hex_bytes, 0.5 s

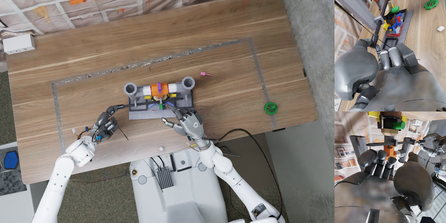R -1 1174 192, -79 26 56, -22 73 -64, 61, tips -58 -124 241, -56 -200 240, -11 -127 172, 11 -127 167, 23 -134 139. L -219 1208 218, 75 6 66, 2 99 -11, 15, tips -67 152 217, -69 178 220, -32 148 127, -13 151 125, 2 166 111. Camera 1384, 0 99 16, 100 0 0

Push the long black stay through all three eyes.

8008008008008008005ED8008008008008008008008008008008008008008008008027E98017E77FA816FFF800800800800800800800800800800800800800800800
